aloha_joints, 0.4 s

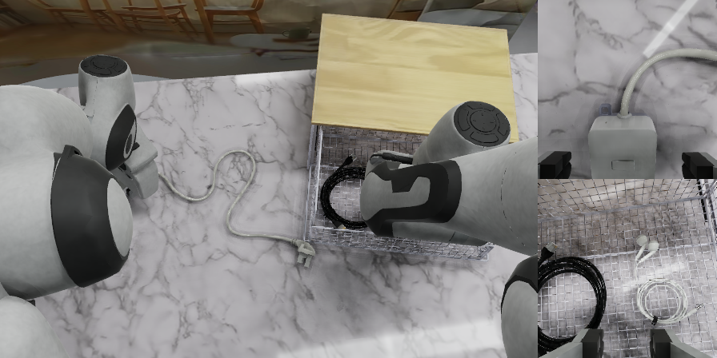R joints 15 9 -17 -150 11 166 51, 458 -252 132, 14 0 -99, -31 -95 -4, 32. L joints 6 39 -2 -109 18 137 82, 579 295 42, -18 17 -97, -72 -69 2, 75. Camera 87 40 960, 45 -4 -89, -9 -100 0
[0.110, 0.681, -0.028, -1.911, 0.308, 2.396, 1.439, 0.96, 0.265, 0.150, -0.299, -2.624, 0.191, 2.897, 0.893, 0.41]

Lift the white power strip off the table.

[0.091, 0.735, -0.013, -1.878, 0.324, 2.417, 1.399, 0.98, 0.312, -0.056, -0.327, -2.779, -0.061, 2.763, 1.075, 0.41]
